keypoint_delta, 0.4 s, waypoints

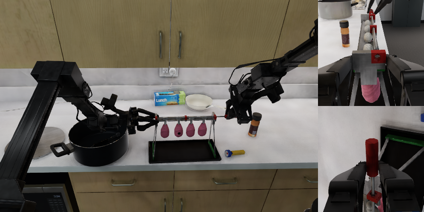R 273 402 674, -5 86 50, 4 51 -86, 14. L -13 415 671, 99 -10 4, 4 -1 -100, 38. Camera 591, 0 47 88, 100 0 0

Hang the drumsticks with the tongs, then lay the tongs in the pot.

R486502500502507487501493510 L500500500499500508500500491
